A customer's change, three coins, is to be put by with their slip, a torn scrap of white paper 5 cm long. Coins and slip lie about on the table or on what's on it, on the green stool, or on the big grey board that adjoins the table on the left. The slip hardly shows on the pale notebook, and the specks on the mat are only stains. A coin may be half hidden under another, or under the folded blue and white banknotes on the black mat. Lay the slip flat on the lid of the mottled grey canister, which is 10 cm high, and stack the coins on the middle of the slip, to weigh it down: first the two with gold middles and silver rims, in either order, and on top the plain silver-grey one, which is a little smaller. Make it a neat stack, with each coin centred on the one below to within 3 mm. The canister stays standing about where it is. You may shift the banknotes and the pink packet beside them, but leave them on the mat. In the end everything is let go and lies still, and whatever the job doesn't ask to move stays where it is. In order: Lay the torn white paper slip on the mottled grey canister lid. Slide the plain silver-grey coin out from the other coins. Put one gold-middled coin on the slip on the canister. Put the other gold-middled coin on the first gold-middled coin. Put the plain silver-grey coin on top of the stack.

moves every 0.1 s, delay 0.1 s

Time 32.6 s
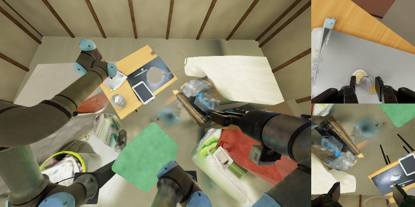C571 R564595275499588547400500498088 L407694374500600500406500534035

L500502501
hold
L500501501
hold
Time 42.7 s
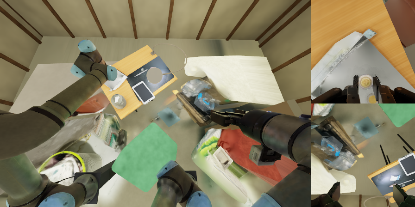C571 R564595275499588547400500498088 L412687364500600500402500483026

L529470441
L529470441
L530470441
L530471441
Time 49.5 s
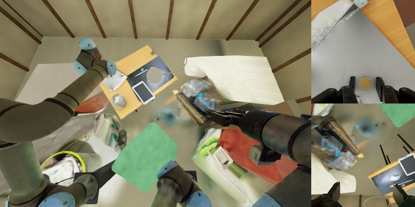C571 R564595275499588547400500498088 L405696377500600500402500483037

L500499501500500500463
L500499501500500500464
L500501500500500500475
L500501500500500500475
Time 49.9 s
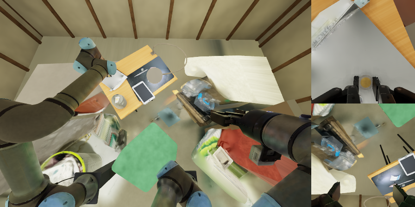C571 R564595275499588547400500498088 L405695378500600500402500483026

L500501500500500500475
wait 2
L500495499
L500490499
L508476485
L516466471
L525461453
L529465447
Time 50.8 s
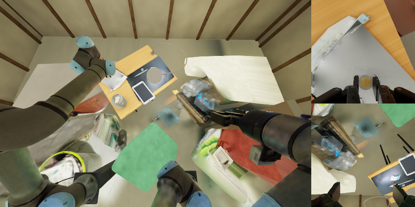C571 R564595275499588547400500498088 L408688371500600499402500483026

L531467443
L531468443
L531468443
L531468443
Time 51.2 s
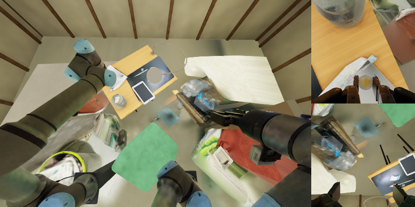C571 R564595275499588547400500498088 L418676350500600499402500483026

L532470442
L532472441
L528480448
L523485457
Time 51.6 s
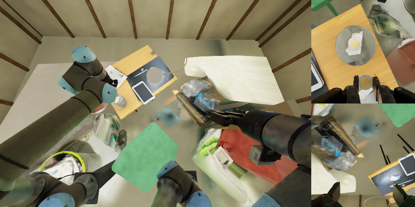C571 R564595275499588547400500498088 L429666329500600500402500483026

L515493472
L511495481
L505499492
L502498496
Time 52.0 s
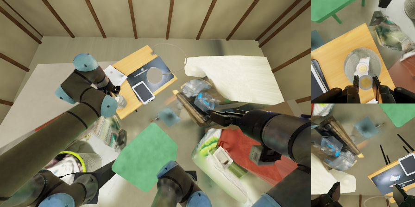C571 R564595275499588547400500498088 L434664319500600500402500483026

L500499500
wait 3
L501503499
L502508497
L503516495
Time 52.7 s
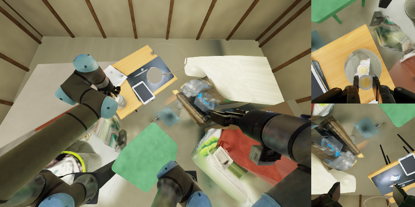C571 R564595275499588547400500498088 L435664318500600500402500483026

L503522494
L503522495
L502519496
L502512498
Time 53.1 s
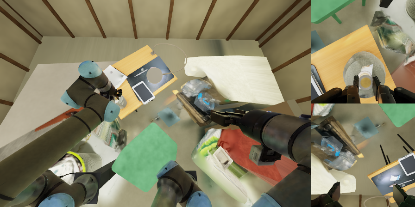C571 R564595275499588547400500498088 L436671317500600500402500483026

L501508498
L501503499
L500502499
hold
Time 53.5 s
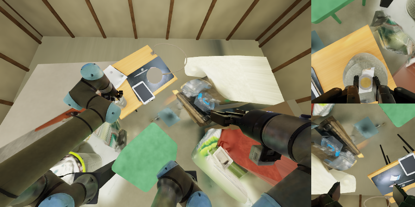C571 R564595275499588547400500498088 L436673316500600500402500483026

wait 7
L500500500500500500514
L500500500500500500511
L500500500500500500511
L500499500500500500505
